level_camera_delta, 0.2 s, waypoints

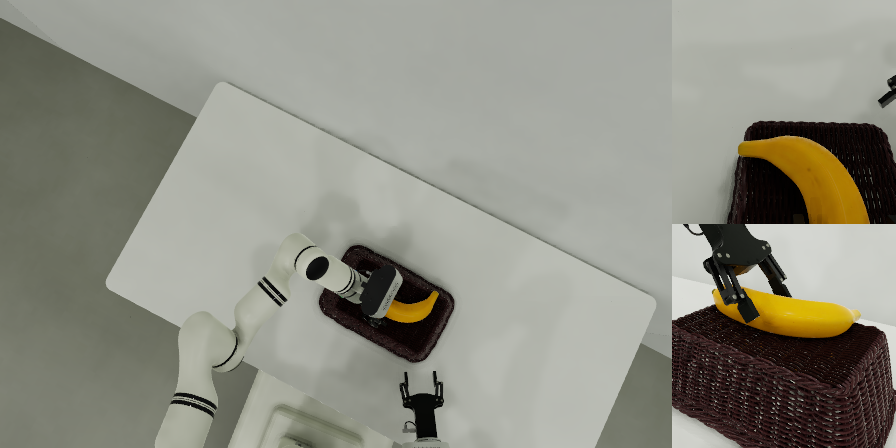R 197 1214 -214, -1 51 86, 100 -5 3, 58. L 118 1155 -52, 53 79 -30, -49 0 -87, 59. Camera 1292, 0 99 12, 100 0 0

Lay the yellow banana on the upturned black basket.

R500500500500500500501 L478462508501500500501
